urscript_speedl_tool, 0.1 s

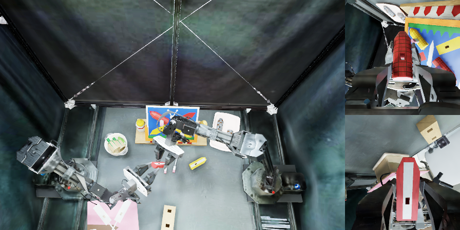R -21 1051 254, -23 73 -64, 73 -31 -61, 32. L -50 1020 238, 71 33 62, -70 33 63, 31. Camera 1244, 2 90 43, 100 -3 0

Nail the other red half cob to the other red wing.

speedl(in_tool([0.000, 0.000, 0.000, 0.00, 0.00, 0.00]), a=5) # right
rq_move(255) # right
speedl(in_tool([-0.004, 0.000, 0.000, 0.04, -0.01, 0.00]), a=5) # left
rq_move(255) # left
